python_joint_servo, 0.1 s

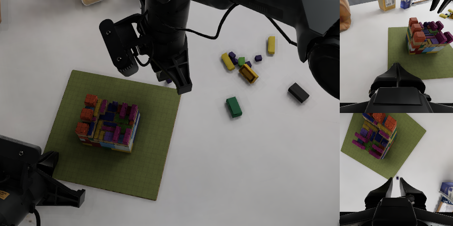R joints 45 123 -89 6 60 -70, 354 -70 59, -2 8 -100, 100 9 -1, 18. L joints -32 103 -15 1 -43 2, 271 132 13, 62 -40 -68, -54 -84 0, 0. Camera 8 -3 688, 39 -9 -92, -27 -96 -2
right.servo_j([0.790, 2.149, -1.554, 0.105, 1.056, -1.216])
right.gripper.move(0.018)
left.servo_j([-0.559, 1.802, -0.264, 0.017, -0.745, 0.028])
left.gripper.move(0.000)

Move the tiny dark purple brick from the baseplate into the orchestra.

right.servo_j([0.780, 2.152, -1.541, 0.095, 1.040, -1.276])
right.gripper.move(0.019)
left.servo_j([-0.561, 1.796, -0.266, 0.015, -0.707, 0.025])
